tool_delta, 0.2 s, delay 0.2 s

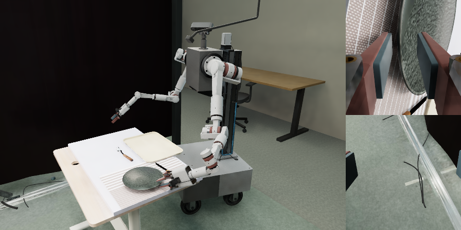R -531 812 2074, -72 66 -21, -28 0 96, 78. L -57 738 1057, -72 53 45, -45 -85 27, 22. Base. Head 45 49. Camera 773, 0 34 94, 100 0 0

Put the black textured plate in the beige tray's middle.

R500500500500500500500 L500501507500500500478 B500500500
